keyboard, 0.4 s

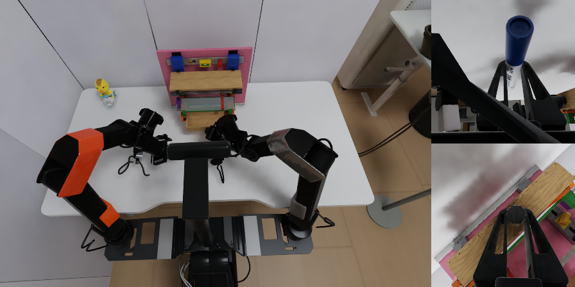R -37 731 463, -58 54 61, -71 -70 -4, 16. L -165 751 371, 50 87 8, -8 -4 100, 15. Camera 806, -1 87 49, 100 1 0

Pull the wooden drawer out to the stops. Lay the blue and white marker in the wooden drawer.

R> x12 L> d13 r70 w69 i23 e4 j2 x15
